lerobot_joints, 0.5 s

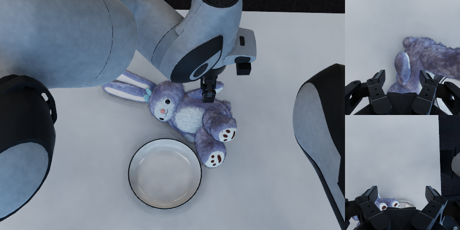R joints -1 -39 0 -153 1 113 46, 332 -252 306, -2 1 -100, -100 3 2, 85. L joints -11 19 -18 -120 13 143 -2, 533 -36 141, 10 -1 -99, -98 -15 -10, 62. Camera 67 -24 880, 45 7 -89, 15 -99 0
{"right_j1.pos": -0.7, "right_j2.pos": -39.4, "right_j3.pos": 0.3, "right_j4.pos": -153.3, "right_j5.pos": 0.6, "right_j6.pos": 113.2, "right_j7.pos": 46.0, "right_grip.pos": 100, "left_j1.pos": -10.5, "left_j2.pos": 19.2, "left_j3.pos": -18.1, "left_j4.pos": -120.0, "left_j5.pos": 13.2, "left_j6.pos": 143.1, "left_j7.pos": -1.7, "left_grip.pos": 73}

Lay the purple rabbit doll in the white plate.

{"right_j1.pos": -0.7, "right_j2.pos": -39.4, "right_j3.pos": 0.3, "right_j4.pos": -153.3, "right_j5.pos": 0.6, "right_j6.pos": 113.2, "right_j7.pos": 46.0, "right_grip.pos": 100, "left_j1.pos": -11.4, "left_j2.pos": 22.4, "left_j3.pos": -17.0, "left_j4.pos": -119.7, "left_j5.pos": 14.7, "left_j6.pos": 145.9, "left_j7.pos": -3.0, "left_grip.pos": 73}
